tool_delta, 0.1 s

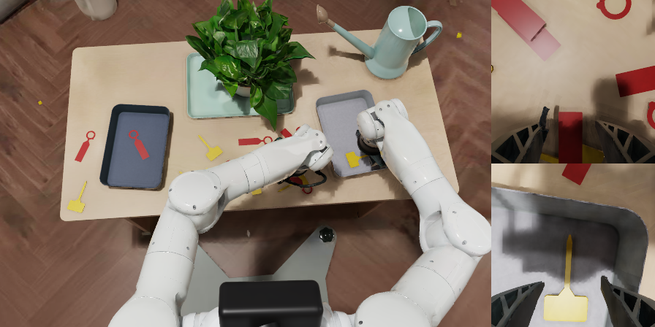R 351 1132 402, 13 99 3, 33 -2 -94, 50. L 124 1156 357, -10 99 9, 67 0 74, 41. Camera 1177, 0 95 31, 100 0 0

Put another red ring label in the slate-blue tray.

R502512467504500484516 L499498508501500500499
